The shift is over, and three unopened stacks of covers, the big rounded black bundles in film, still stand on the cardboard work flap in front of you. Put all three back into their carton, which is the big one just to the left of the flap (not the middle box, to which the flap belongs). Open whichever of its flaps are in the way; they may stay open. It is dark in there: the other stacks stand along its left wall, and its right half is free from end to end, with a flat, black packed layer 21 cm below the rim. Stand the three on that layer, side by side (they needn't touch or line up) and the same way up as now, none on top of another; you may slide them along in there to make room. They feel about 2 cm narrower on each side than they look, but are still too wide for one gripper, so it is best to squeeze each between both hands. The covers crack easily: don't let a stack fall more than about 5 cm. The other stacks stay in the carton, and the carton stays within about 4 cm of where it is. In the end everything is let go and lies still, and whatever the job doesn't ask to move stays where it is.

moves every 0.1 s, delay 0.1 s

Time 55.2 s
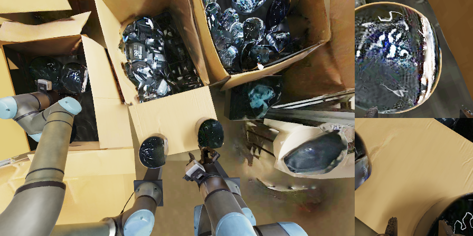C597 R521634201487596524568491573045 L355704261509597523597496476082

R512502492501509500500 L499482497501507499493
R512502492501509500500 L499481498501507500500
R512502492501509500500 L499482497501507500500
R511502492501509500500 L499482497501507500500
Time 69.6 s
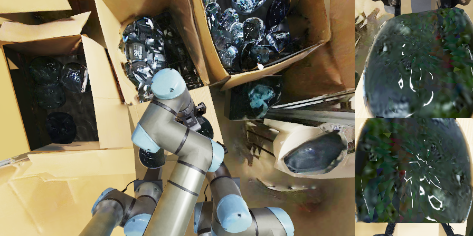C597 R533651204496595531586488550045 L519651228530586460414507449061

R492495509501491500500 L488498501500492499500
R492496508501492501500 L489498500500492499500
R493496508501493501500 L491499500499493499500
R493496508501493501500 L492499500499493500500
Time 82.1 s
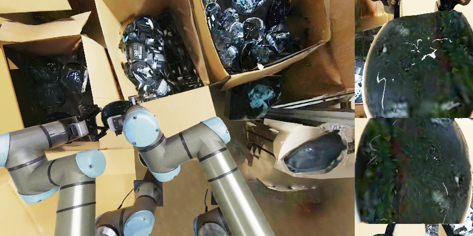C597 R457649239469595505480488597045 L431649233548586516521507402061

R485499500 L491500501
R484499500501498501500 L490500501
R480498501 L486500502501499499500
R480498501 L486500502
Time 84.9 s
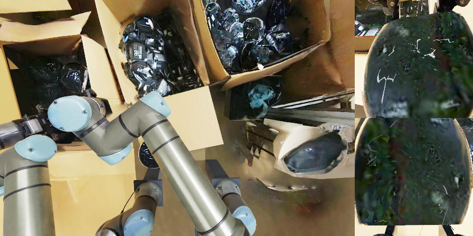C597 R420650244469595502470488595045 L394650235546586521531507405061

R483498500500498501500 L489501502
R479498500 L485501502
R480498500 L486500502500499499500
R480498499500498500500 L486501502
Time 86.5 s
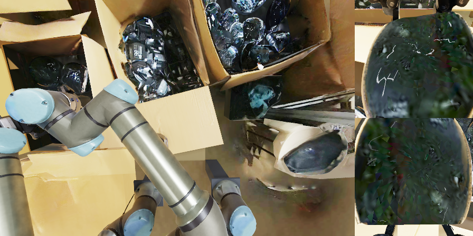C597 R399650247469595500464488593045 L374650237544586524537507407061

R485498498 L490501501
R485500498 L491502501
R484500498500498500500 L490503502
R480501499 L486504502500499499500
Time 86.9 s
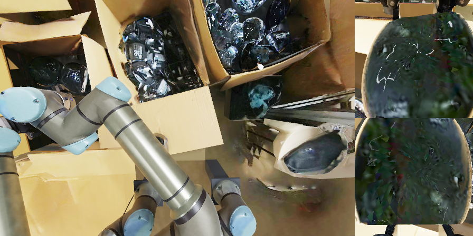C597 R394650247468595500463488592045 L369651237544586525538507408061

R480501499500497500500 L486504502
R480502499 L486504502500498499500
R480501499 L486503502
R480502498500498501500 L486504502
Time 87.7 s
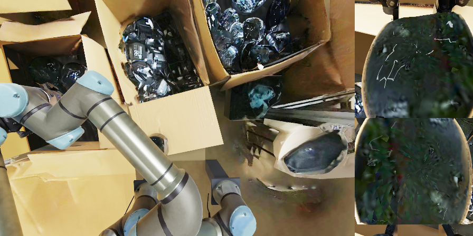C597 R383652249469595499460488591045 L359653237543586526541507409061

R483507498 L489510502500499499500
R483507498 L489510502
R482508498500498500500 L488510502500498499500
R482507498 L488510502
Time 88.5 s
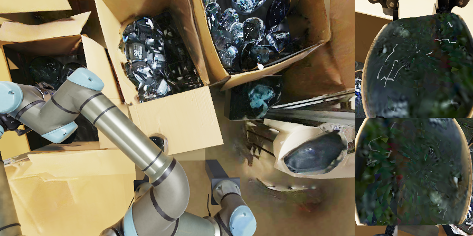C597 R374659250469595498457488590045 L350659238543586527543507410061

R490509496 L496512501
R488512497 L494515502
R489513497 L494516502
R489513497 L494516502500499499500
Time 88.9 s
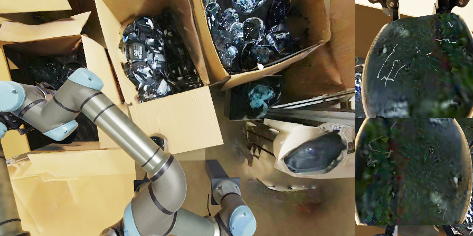C597 R372663250469595498457488589045 L347663238542586527544507410061

R488513497500498501500 L494516501
R488512497 L494515501
R488513497 L494515501
R491508496 L497510502
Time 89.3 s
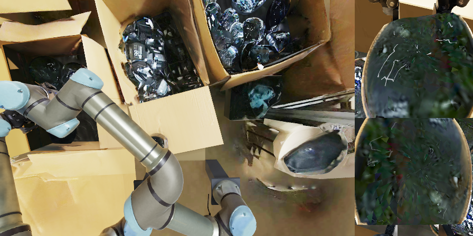C597 R369668251468595498456488589045 L345668238542586528545507411061

R494509496 L499512502
R495510496 L500514501
R495514496 L500518501
R494515496 L500518501
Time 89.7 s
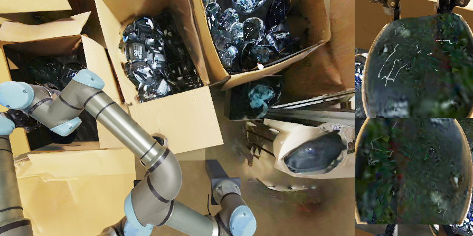C597 R368672251468595498456488589045 L344673238542586528545507411061

R495515496 L500518501
R494516496 L500518500
R495516496 L500518500
R494516496 L500518500
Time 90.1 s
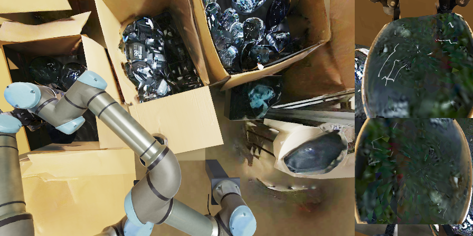C597 R367678251468595498456488589045 L343678239542586528545507411061

R495509496 L501513501
R496510496 L501513500
R496511496 L502514501
R496516496 L502519500
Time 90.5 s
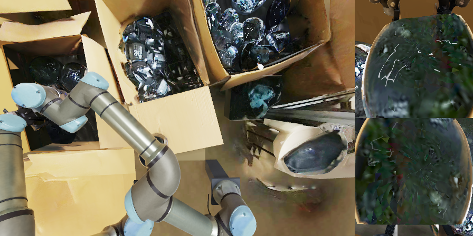C597 R367683251468595498456488589045 L343683239542586528545507411061

R496516496 L502519500
R497516496 L502519500
R497515496 L502518500
R496515496 L502518501
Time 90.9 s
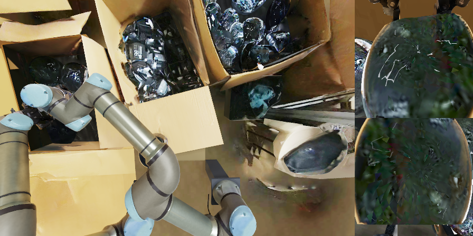C597 R367689251468595498456487589045 L343689239542586528545507411061

R496516496 L502518501
R496511496 L502513500
R497510496 L502513500
R497512496 L502515500
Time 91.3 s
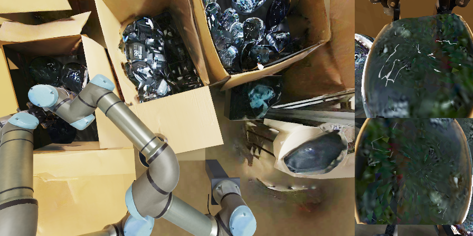C597 R367694251468595498456488589045 L343694239542586528545507411061

R497516496 L502519501
R496516496 L502518500
R496516496 L502518500
R496515496 L502517500
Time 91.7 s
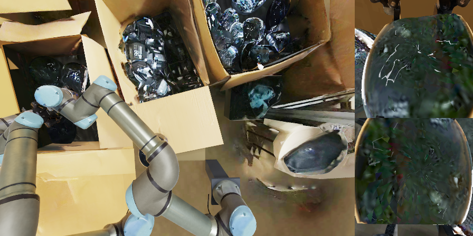C597 R367700251468595498456488589045 L343700239542586528545507411061

R496513496 L502516501
R496511496 L502515501
R497510496 L502514500
R497507496 L502510500
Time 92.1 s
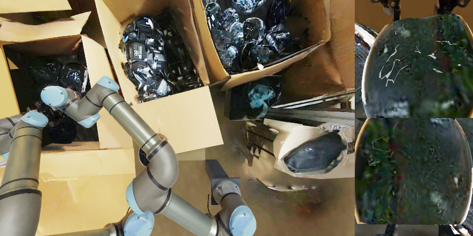C597 R367705251468595498456488589045 L342705239542586528545507411061

R497506496 L502509500
R496507496 L502509501
R496507496 L502510501
R496506496 L502509501
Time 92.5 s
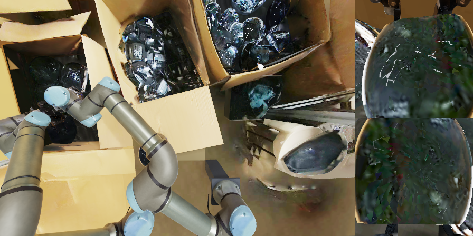C597 R367708251468595498456488589045 L343708238542586528545507411061

R496505496 L502508501
R496505496 L502507501
R496504496 L502506501
R496503496 L502506501
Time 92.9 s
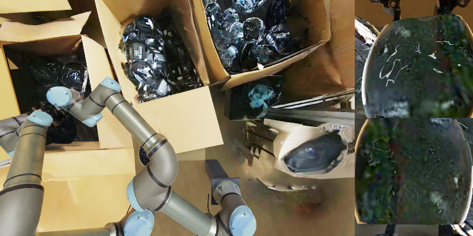C597 R367710251468595497456488589045 L343710238542586528545507411061

R496503496 L502506501
R496503496 L502506501
R496503496 L502505501
R496502496 L502505501
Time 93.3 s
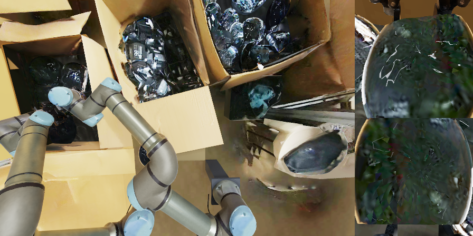C597 R367711251468595498456488589045 L343712238542586528545507411061

R496501496 L502504501
R496501496 L502504501
R496502496 L502504501
R496502496 L502505501
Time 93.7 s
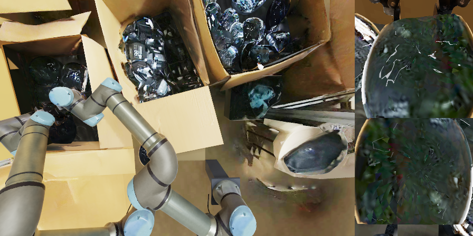C597 R367712251468595498456488589045 L343713238542586528545507411061

R496502496 L502504501
R496501497 L502504501
R496501497 L502504501
R496501496 L502505501
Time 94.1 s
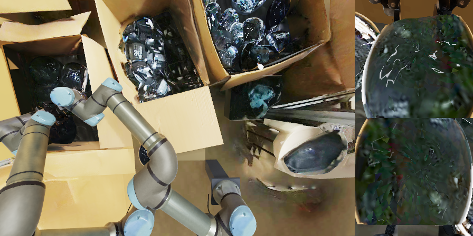C597 R367713251468595498456488589045 L343714238542586528545507411061

R497502496 L502505501
R497502496 L502504501
R497502496 L502503501
R497501496 L503503500
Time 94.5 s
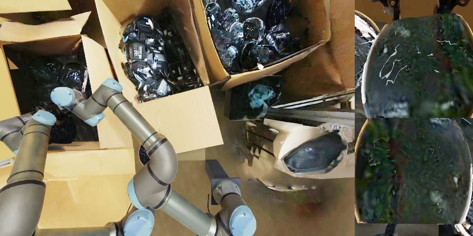C597 R366714251468595498456487589045 L342714239542586528545507411061

R497501496 L503503500
R497501495 L503502500
R497501495 L503502500
R497501495 L503502500
R497501495 L503502500
R497501495 L503502500
R497501495 L503502500
R497501495 L503502500
R497501495 L503502500
R497501495 L503502500
R497501495 L503502500
R501497497 L499498498
R505493499 L495494496
R508489501 L492492495
R505484504 L492487498
R502482503 L496485499
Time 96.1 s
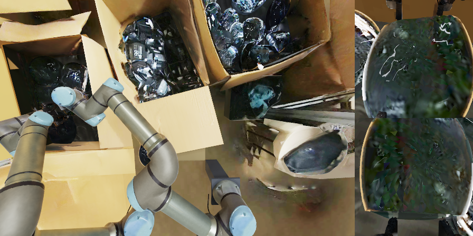C597 R368712251468595497456488589045 L341713237543586528545506411061

R500481501 L498482500
R500479501 L498482500
R501480501 L498483499
R501480501 L498483500
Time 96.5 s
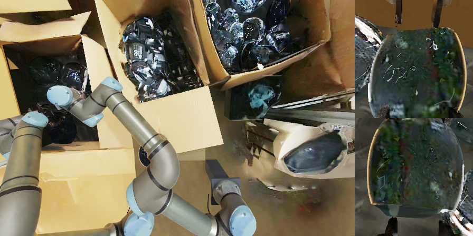C597 R369707251468595497456488589045 L340707237543586528545506411061

R501481501 L498483499
R500486500 L498488500
R500486500 L498488500
R500484501 L498487500
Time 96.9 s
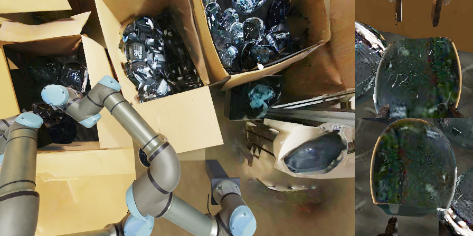C597 R369701252468595497456488589045 L340702237543586528545506411061

R500480501 L498483499
R500480501 L498483499
R500479501 L498483500
R500480501 L498482500
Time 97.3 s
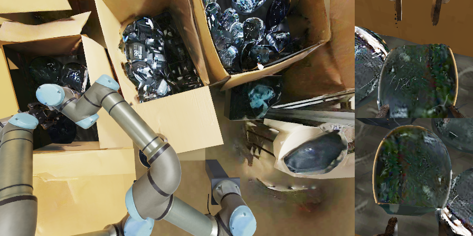C597 R370696252468595497456488589045 L340697237543586528545506411061

R500480501 L498482500
R500485501 L498488499
R500485501500499500511 L498488500
R500484501500499500511 L498487499
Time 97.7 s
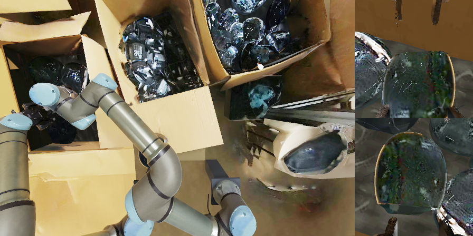C597 R370691252468595497456488589045 L340691237543586528545506411061

R500480501500499500511 L497482500
R501481501 L497483499
R500479501 L497483500
R500480501 L498483499
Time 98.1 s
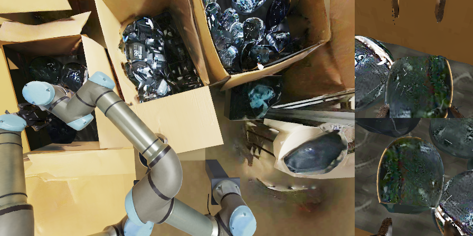C597 R370686252469595496455488588056 L339686237543586528545506411061

R500480501 L498482500
R500485501 L498488499
R500485501501500500508 L498488500
R500484501501500500508 L498487499
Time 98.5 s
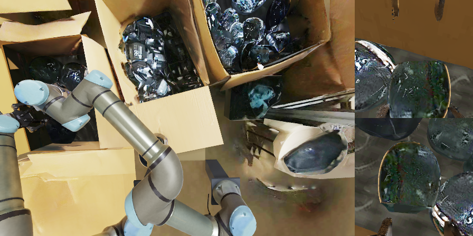C597 R370681252469595496455488588056 L339681236543586528545506411061

R500480501501500500507 L498482499
R499480500 L498483499
R500483500 L498486500
R500489500 L498492500
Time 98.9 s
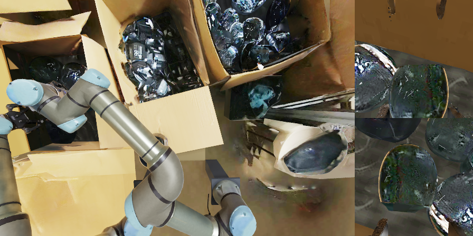C597 R371676252469595497455488588064 L339675236543586528545506411061

R499494500 L498497500
R499497500
R499497500
hold
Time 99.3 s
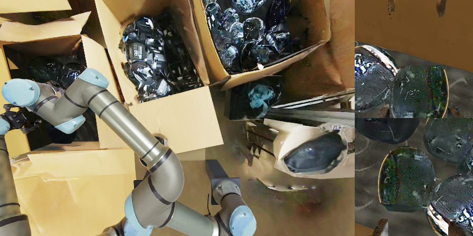C597 R370674253468595497455487588064 L338674236543586528545507411061

hold
R502498501
R507494503
R517487507499501500500
R526476511499502500500
R536470513499503499500
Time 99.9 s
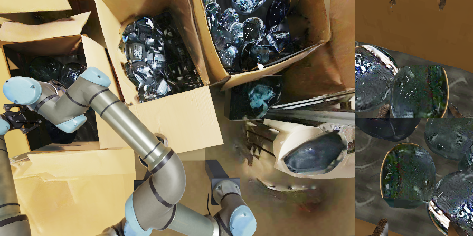C597 R374672254469595497455489589064 L338674236543586528545507411061

R544466512499503498500
R553462512498504498500
R561459508498504498500
R569458504498504499500
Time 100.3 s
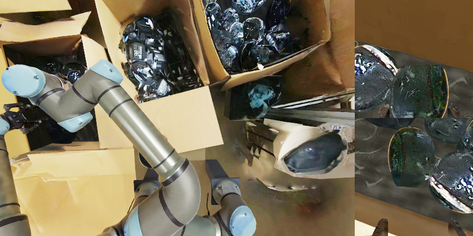C597 R391660258471596496459492591064 L338674236543586528545507411061

R575458498498504499500
R580460491497505499500
R583462483497505498500
R586466475497505498500
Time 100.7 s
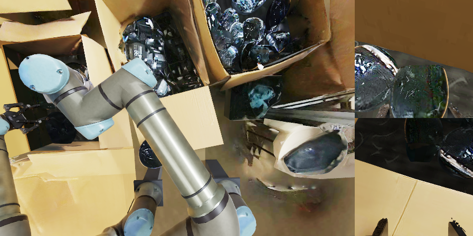C597 R419646257473596494464496593064 L338674236543586528545507411061

R587471468497505498500
R586477460497505499500
R582482453497505499500
R578488448497505499500
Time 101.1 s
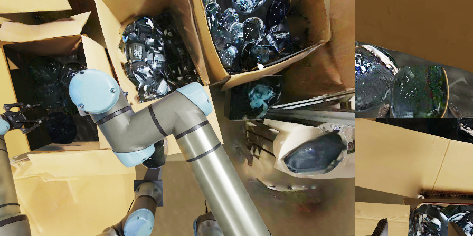C597 R450637245475596491470501595064 L338674236543586528545507411061

R574495445497505499500
R568501442497505499500
R560505442497505500500
R552508443497505500500
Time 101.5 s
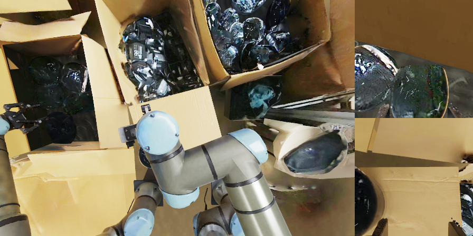C597 R477636224476596489477505597064 L338674236543586528545507411061

R545512447497504500500
R538513452498503500500
R530514458498503500500
R523512465
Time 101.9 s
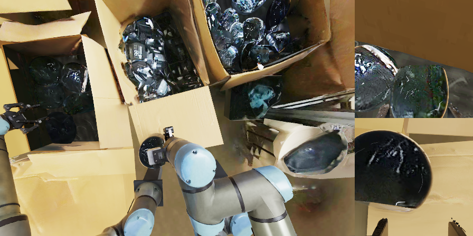C597 R493640205475596486481509598064 L338674236543586528545507411061

R516510475
R510505485500501500500
R504502494
R501500498
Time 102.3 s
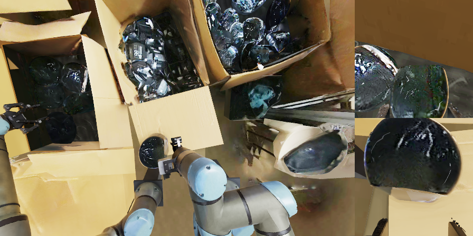C597 R499644197475596486483510598064 L338674236543586528545507411061

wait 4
L506496501
L520487504
L543474508498501500500
L566461511496503500500
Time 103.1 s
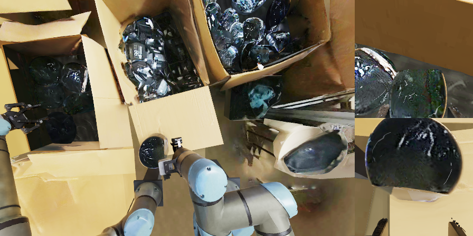C597 R499644196475596486484510598064 L342672237543586527545506411061

L586454508495505499500
L602450500495505499500
L613450489494506500500
L619452476493506501500
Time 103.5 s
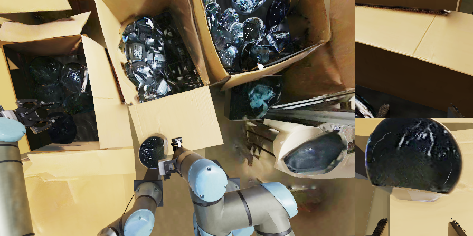C597 R499644196475596486484510598064 L374656239545587519540500408061

L620459463493506501500
L615467451494506501500
L606477441494506502500
L594487433494506502500
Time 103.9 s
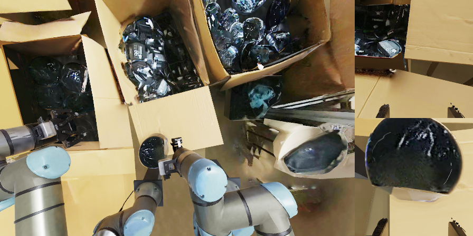C597 R499644196475596486484510598064 L417642225545589508533492406061

L580497430495506502500
L565504433495505502500
L551509439496504502500
L537511449497503502500
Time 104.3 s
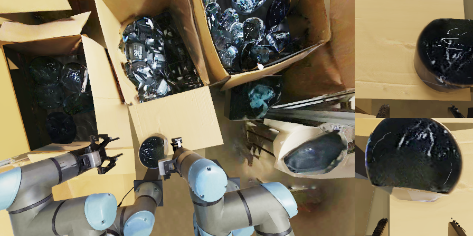C597 R499644196475596486484510598064 L445641201543590499526486404061

L525510460498503502500
L514507476
L506503489
L502501497
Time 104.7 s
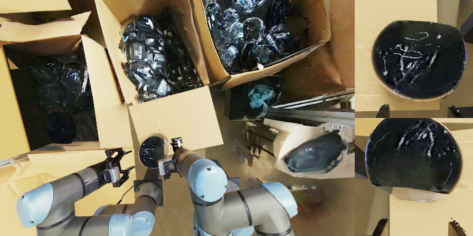C597 R499644196475596486484510598064 L454644188541591495524484404061

hold
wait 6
R500506500 L500506500
R500512500 L499512500
R500517500 L499517500
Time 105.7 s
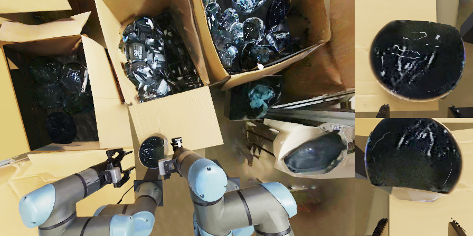C597 R499645196475596486484510598064 L454645187541591496524485404061

R500517499 L499517500500501500500
R500511499 L500511500
R500511499 L500511500
R499512500499501500500 L500512501
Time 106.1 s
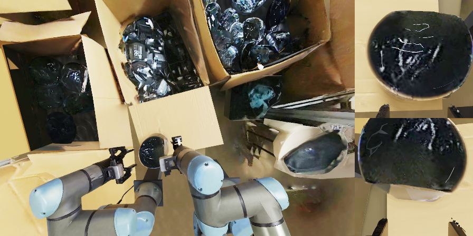C597 R499650196475596486484510598064 L454650187541591495523485404061

R499517499 L500517501
R499517499 L500516501499501500500
R499516499 L500516500
R498515499 L500514500
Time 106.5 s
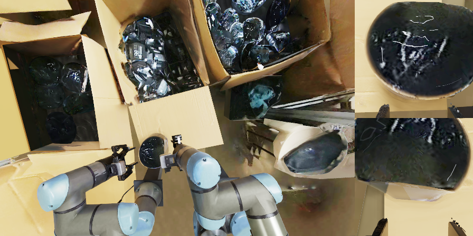C597 R499655196475596486485511598064 L454655188541591495522484404061

R498513499 L501513500
R496511498 L504510501
R493508498500501500500 L506508501
R491506498 L507506502
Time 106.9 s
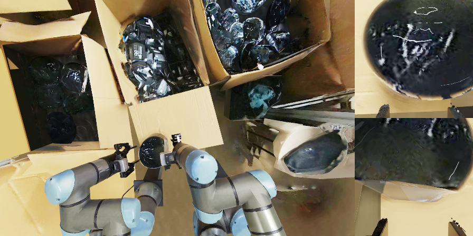C597 R498659196475596486485511598064 L455660188541591494522484404061

R492505498 L506505501
R493505499 L506505501
R494505499 L506504501
R494504499 L505504501
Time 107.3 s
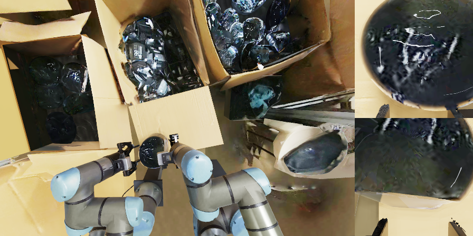C597 R495661195475596486486510598064 L457661188541591494522484404061

R495503498 L505504501500501500500
R496503498 L503503501
R496502499 L503501501
R496501499 L503500501
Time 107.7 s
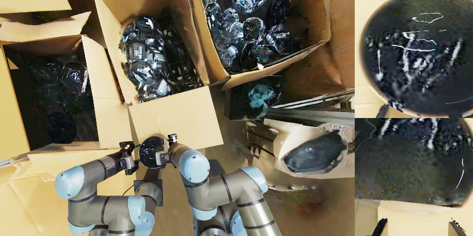C597 R494662195475596486486510598064 L459662189541591494521484404061

R495500499 L504500501
R495500500 L504500501
R495500500 L503500500
R496500500 L503500500
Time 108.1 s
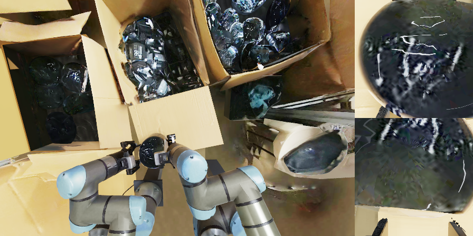C597 R493663195475596486486511598064 L460662189541591494521484404061

R496499500 L503500501
R497500500 L503500501
R496500500 L503500501
R496500500 L503500500
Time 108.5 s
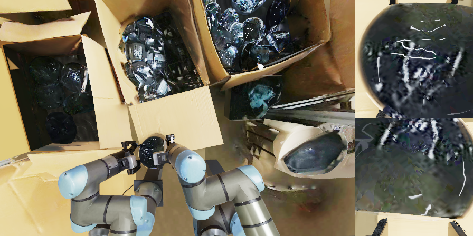C597 R492662195475596486486511598064 L461662189541591494521484404061

R496500500 L503500500
R497499500 L503500501
R497500500 L502500501
R496500499 L503500501
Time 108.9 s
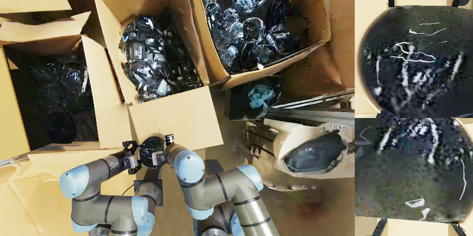C597 R491662195475596486486511598064 L462662189541591494521484404061

R496500500 L502500500
R497499500 L502500500
R498499500
R498499500
